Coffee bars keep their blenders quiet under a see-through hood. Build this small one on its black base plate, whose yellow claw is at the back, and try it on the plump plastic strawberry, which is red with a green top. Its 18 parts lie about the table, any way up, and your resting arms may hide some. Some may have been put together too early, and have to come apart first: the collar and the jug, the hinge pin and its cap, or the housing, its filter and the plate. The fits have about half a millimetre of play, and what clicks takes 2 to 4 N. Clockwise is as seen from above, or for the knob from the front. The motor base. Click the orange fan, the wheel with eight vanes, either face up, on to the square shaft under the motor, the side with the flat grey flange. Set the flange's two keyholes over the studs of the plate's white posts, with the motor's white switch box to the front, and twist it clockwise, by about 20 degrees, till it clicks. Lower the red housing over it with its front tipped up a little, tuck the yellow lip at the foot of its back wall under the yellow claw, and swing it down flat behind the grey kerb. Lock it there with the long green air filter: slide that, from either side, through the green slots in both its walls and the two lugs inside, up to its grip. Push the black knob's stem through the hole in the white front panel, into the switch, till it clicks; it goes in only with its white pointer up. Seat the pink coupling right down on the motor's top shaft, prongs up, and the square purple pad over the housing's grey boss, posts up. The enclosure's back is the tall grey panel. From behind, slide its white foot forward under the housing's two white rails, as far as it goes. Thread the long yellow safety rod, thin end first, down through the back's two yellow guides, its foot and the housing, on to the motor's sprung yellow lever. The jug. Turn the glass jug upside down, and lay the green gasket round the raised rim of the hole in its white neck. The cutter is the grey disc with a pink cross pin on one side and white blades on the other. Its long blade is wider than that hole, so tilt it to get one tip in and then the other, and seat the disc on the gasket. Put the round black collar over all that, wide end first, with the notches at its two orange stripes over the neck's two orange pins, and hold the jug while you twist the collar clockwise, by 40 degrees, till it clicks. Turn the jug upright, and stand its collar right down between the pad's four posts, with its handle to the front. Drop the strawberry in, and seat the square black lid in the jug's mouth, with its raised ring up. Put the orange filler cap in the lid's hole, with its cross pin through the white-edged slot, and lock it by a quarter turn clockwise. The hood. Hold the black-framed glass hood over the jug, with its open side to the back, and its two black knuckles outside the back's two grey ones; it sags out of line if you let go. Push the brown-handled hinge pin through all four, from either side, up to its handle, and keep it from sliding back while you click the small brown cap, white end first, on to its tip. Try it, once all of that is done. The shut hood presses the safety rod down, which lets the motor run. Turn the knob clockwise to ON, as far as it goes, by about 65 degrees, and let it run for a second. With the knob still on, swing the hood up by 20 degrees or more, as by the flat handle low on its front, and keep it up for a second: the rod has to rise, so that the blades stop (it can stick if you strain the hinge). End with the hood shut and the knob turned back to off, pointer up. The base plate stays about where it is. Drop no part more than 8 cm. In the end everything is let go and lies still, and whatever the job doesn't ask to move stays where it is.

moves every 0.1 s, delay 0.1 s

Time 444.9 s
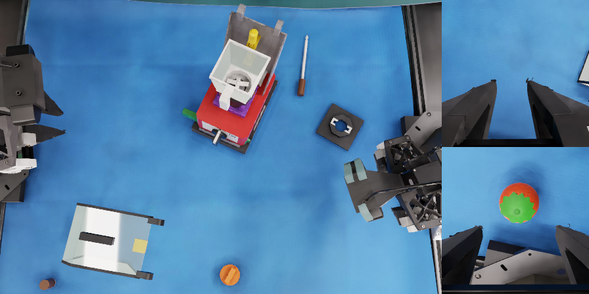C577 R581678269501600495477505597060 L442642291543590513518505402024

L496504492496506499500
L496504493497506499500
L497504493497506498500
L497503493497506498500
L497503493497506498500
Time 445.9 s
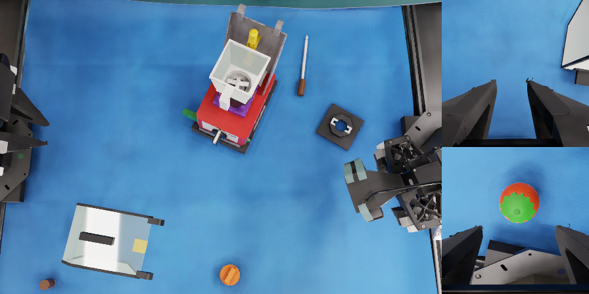C577 R582678269501600495477505597060 L437641287549587501503499400024

L503504498
L503504498
L503504499
L502503500
L501502500
hold
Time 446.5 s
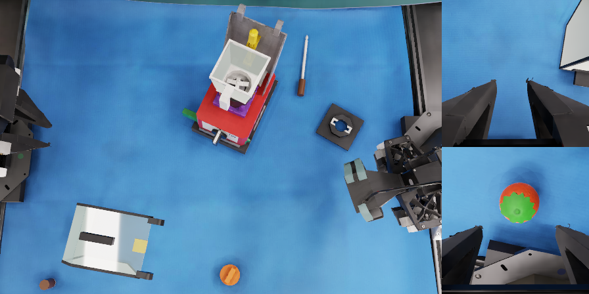C577 R582678269501600495477505597060 L438642287549587500503499400024

hold
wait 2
R501511500499500499500
R501520500498499499500
R501524500
R499515501
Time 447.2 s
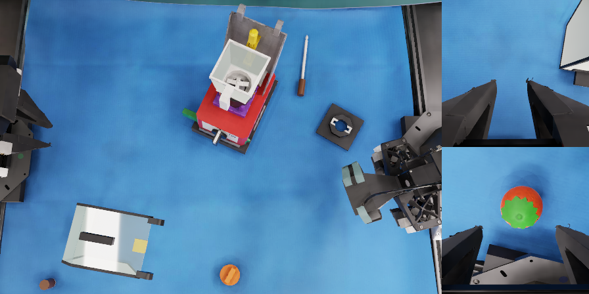C577 R582682268501600493475507597060 L438642287548588500503499400024

R500513501499501499500
R500513501
R500513501
R500511502499501499500
R500507502
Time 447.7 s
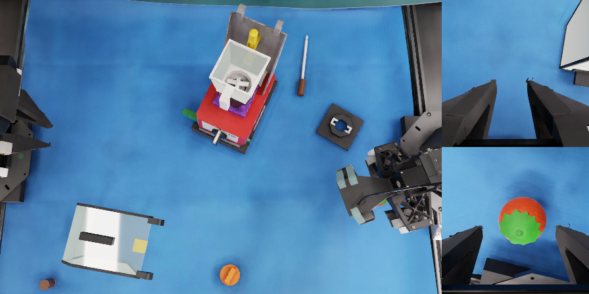C577 R582687268502600492474508596060 L438642287548588500503499400024

R500507502
R500508501
R500509501
R500509501
R501506501
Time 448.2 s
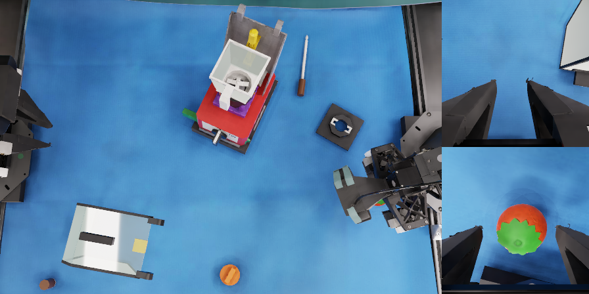C577 R582691268502600491474509596060 L438642287548588500503499400024

R501503501
hold
R501502502
R501502502
hold
hold
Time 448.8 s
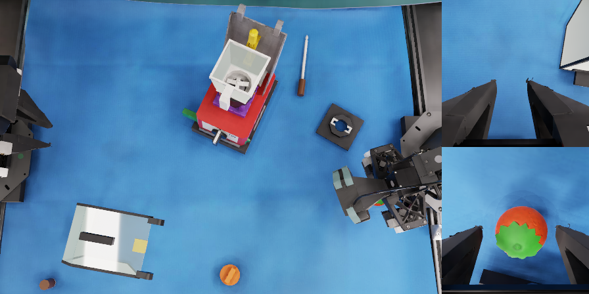C577 R582692268503600491475509596060 L438642287548588500503499400024

hold
hold
R500500500500500500460
R500500500500500500460
R500500500500500500460
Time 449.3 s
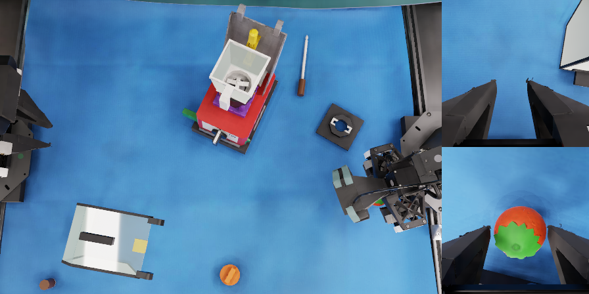C577 R582692268503600491475509596044 L438642287548588500503499400024

R500500500500500500460
R500500500500500500460
R500500500500500500461
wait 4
R494484500
R489468500
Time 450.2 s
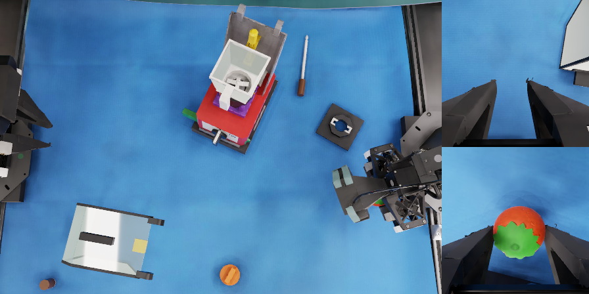C577 R583691268503600491475509596039 L438642287548588500503499400024

R469455500500499502490
R454452501499498504490
R447450505499498504490
R446450508500499503490
R448449512501498503490
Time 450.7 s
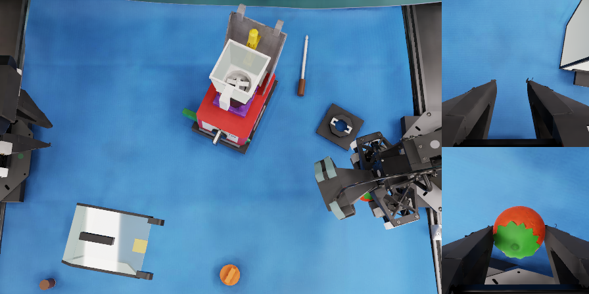C577 R569675270503600491473509596039 L438642287548588500503499400024

R450448515501498503490
R453446520501498504490
R456444523501499504490
R461443526501499504490
R464442528501499504490
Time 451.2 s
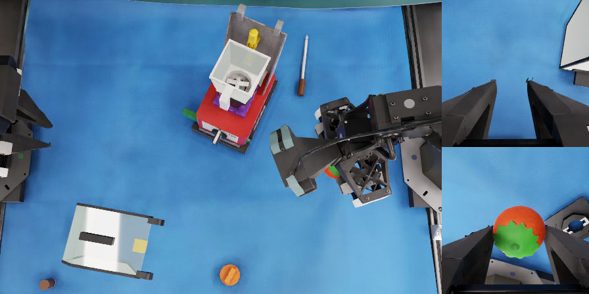C577 R550654278502600493470508595039 L438642287548588500503499400024

R468441531502499503490
R471440533502499503490
R473450532502499503490
R473461529502500504490
R473468527502500504490
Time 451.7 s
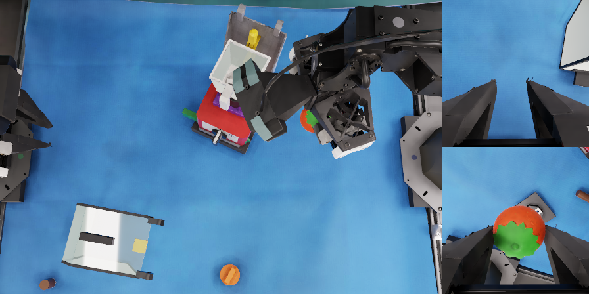C577 R537634292502600494468506595039 L438642287548588500503499400024

R481476518501500503490
R479485517501500503490
R472490519502499503490
R467493523502499504490
R476492518501500504490
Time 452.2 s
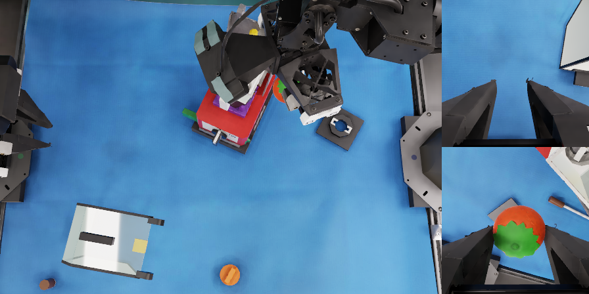C577 R527630301502600496467505594039 L438642287548588500503499400024

R479493517501501504490
R480493516502500504490
R480494516502500503490
R483493514501500504490
R486491511501500504490
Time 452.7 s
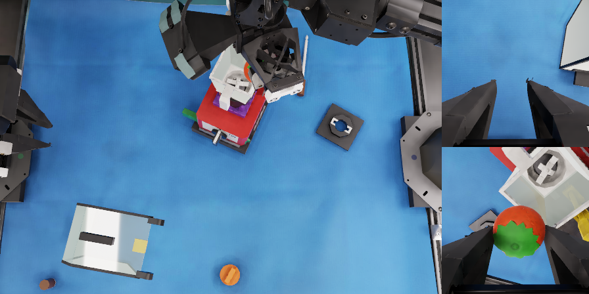C577 R518633309502600497467504594039 L438642287548588500503499400024

R491489506501500504490
R493489505501500504490
R494489505501500504490
R494489506501500504490
R493488506501500504490
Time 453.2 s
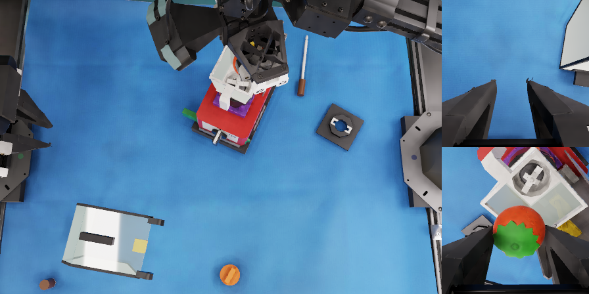C577 R514635312502600497467504594039 L438642287548588500503499400024

R493488505501500504490
R493488505501500504490
R495488504501500504490
R497487502501500504490
R498485500502500504490
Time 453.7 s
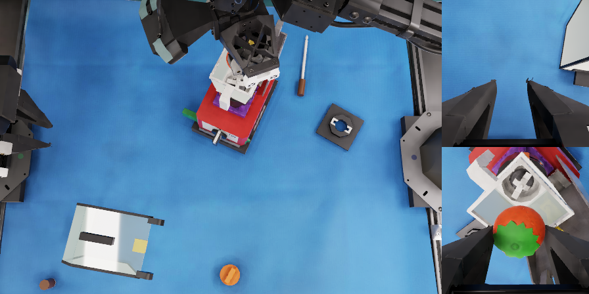C577 R512636315502600497467504594039 L438642287548588500503499400024

R499486499501500504490
R499485499501500504490
R499485499501500504490
R499487499501500504490
R500490498
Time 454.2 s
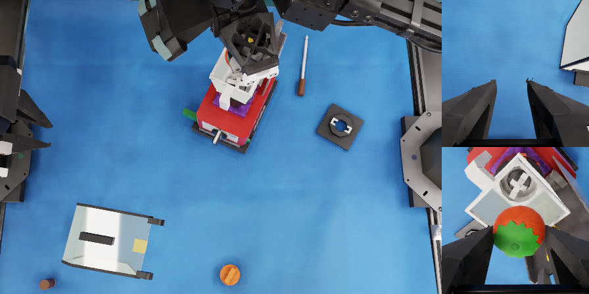C577 R511635315501600497467503594039 L438642287548588500503499400024

R501491498
R501493499
R500497500
hold
hold
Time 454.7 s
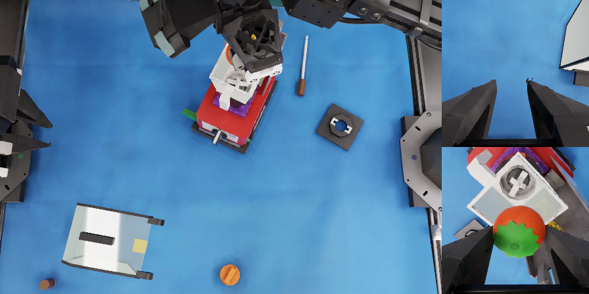C577 R512632315499600498467501594039 L438642287548588500503499400024

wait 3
R501509499
R501517498500502500490
R502517497
R502518497
R503518497
R502517497
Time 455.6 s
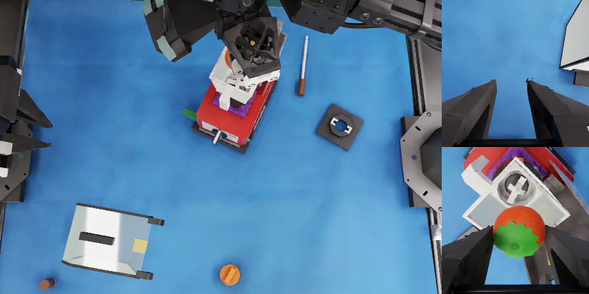C577 R512637315497600499469500595039 L438642287548588500503499400024

R502515497
R502511497
R502511497
R502512497
R502512497
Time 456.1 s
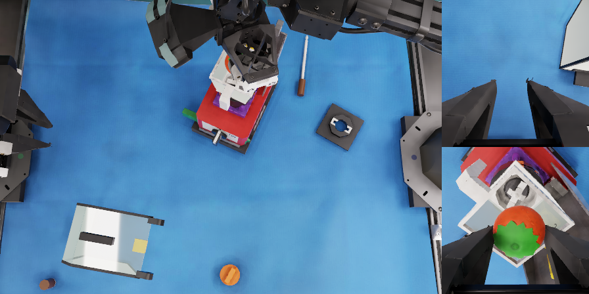C577 R512641315497600499469500595039 L438642287548588500503499400024

R502513497
R502510497
R503507497
R502505497
R502505497
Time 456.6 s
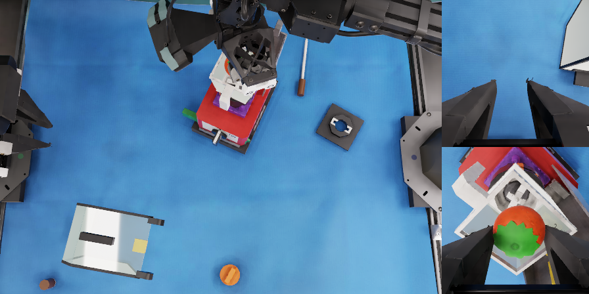C577 R511643315497600499469500595039 L438642287548588500503499400024

R502506497
R502505497
R502504498
R501502498
R501502500
hold
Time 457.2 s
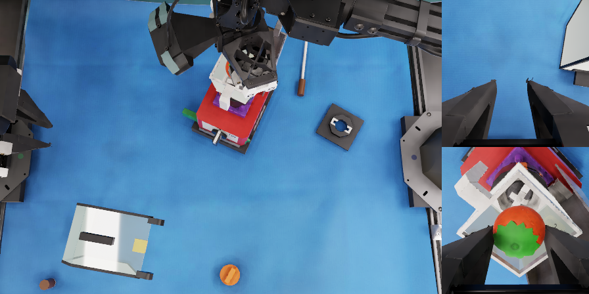C577 R512644314498600498469501595039 L438642287548588500503499400024

hold
hold
R500501499500500500514
R500501500500500500508
R500500500500500500506
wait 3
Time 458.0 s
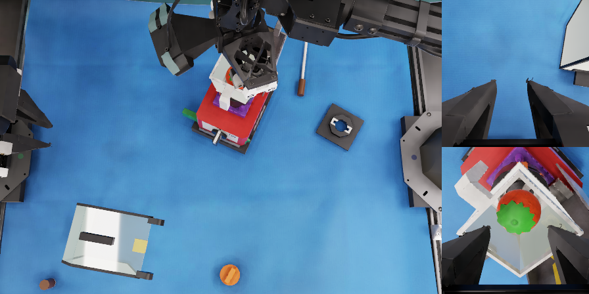C577 R512644314498600498469501595047 L438642287548588500503499400024

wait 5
R500481500
R500462500
R514455499500501501516
R529460498500501500516
R537470497501502501509
R541480496
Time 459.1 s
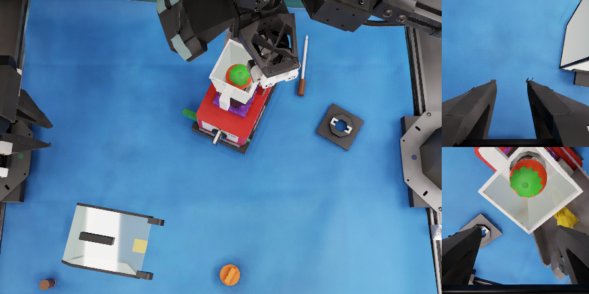C577 R518630313499600498469501595062 L438642287548588500503499400024

R541488497500503500500
R527495500
R527499501500503499500
R532502499500503499500
R539501498500504499500
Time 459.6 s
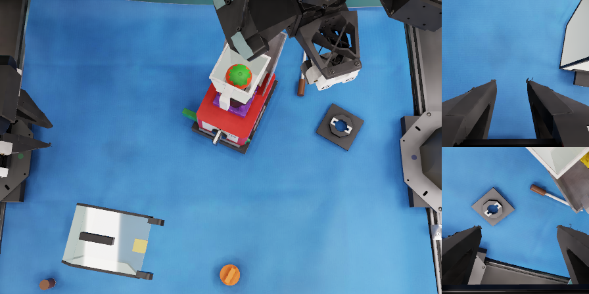C577 R534625310498600499470501595062 L438642287548588500503499400024

R526501500500503500500
R522514502500503499500
R523526501500503499500
R525531501500503499500
R517536502500503499500
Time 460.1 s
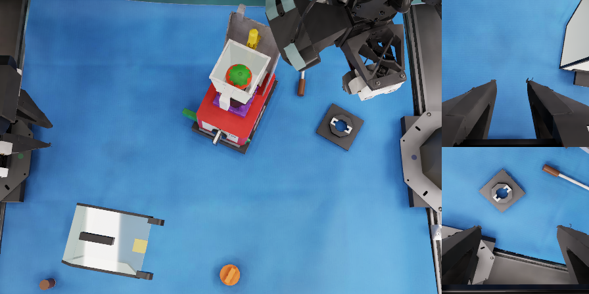C577 R547629308497600499472500596062 L438642287548588500503499400024

R510542503499503498500
R506546504499503498500
R503532504499503498500
R504532503
R507537502
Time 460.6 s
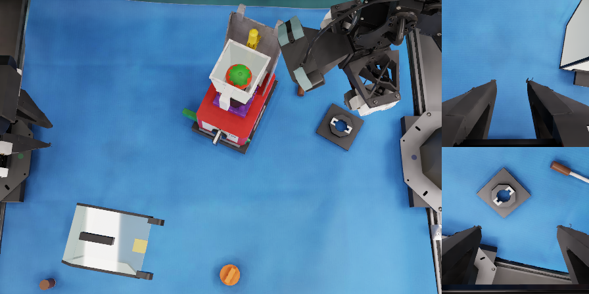C577 R551643308497600499474500596062 L438642287548588500503499400024

R510544502500502498500
R506531502
R508530501
R512535501499503498500
R515541500499503498500
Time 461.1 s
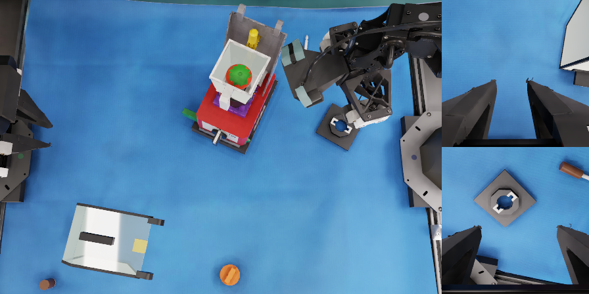C577 R555656307497600499474500597062 L438642287548588500503499400024

R517542500499503498500
R517539499
R516534499
R515528498
R513523499
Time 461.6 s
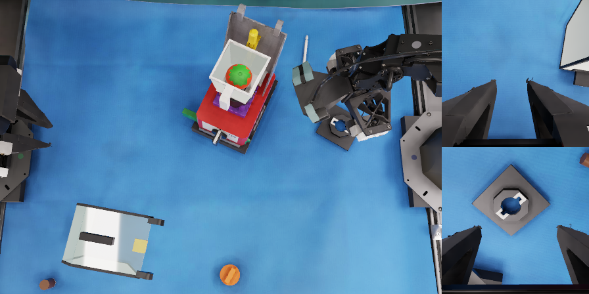C577 R561671306497600499476500597062 L438642287548588500503499400024

R512520499
R510518500500502498500
R508515500
R507512501
R507512500
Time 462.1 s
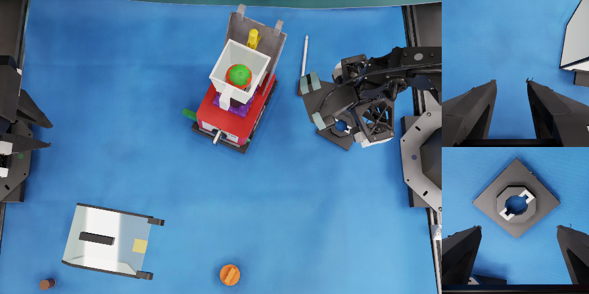C577 R565677305497600500476500597062 L438642287548588500503499400024

R508512500499502498500
R508512500499502498500
R507512500499501497500
R506510501499501497500
R504508501499502497500
